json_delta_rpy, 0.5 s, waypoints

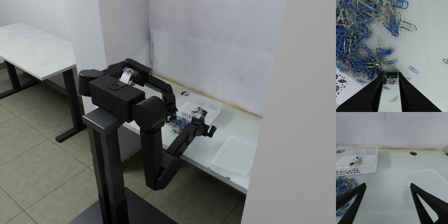R 443 -231 120, 93 0 -36, 0 -100 1, 99. L 446 63 15, 1 0 -100, -88 48 -1, 33. Camera -818 -1002 1214, 63 53 -56, 65 -76 0

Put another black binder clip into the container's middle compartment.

{"left": {"position": {"x": -3.3, "y": -8.2, "z": 4.0}, "rotation": {"roll": -0.3, "pitch": -0.2, "yaw": 0.3}, "grip": 0.00}}
